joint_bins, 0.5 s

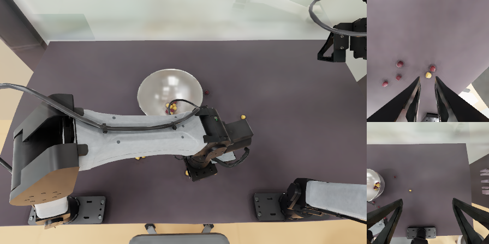R joints -14 78 99 -84 -6 -12, 279 -357 310, 47 0 -88, 0 -100 0, 98. L joints -73 116 87 -64 0 -1, 108 -42 50, -1 5 -100, -95 -31 -1, 29. Camera -33 -2 617, 45 -2 -89, -2 -100 1

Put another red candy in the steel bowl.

128 128 128 128 128 128 255 126 133 116 146 128 125 78
